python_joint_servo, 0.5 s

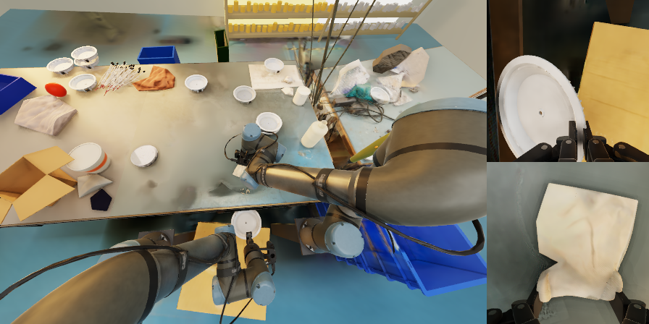R joints -38 -109 -119 -42 89 -111, 418 -79 6, 0 0 -100, 31 95 0, 75. L joints -175 -116 -131 -24 113 1, 9 -57 -61, 37 2 -93, -93 -6 -37, 9. Camera 89 7 757, 40 -8 -91, -8 -100 5
right.servo_j([-0.667, -1.905, -2.078, -0.736, 1.546, -1.929])
right.gripper.move(0.075)
left.servo_j([-3.047, -2.025, -2.281, -0.415, 1.966, 0.018])
left.gripper.move(0.009)

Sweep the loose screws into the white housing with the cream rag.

right.servo_j([-0.635, -1.905, -2.078, -0.732, 1.546, -2.081])
right.gripper.move(0.076)
left.servo_j([-3.022, -2.031, -2.285, -0.399, 1.967, 0.044])
left.gripper.move(0.000)
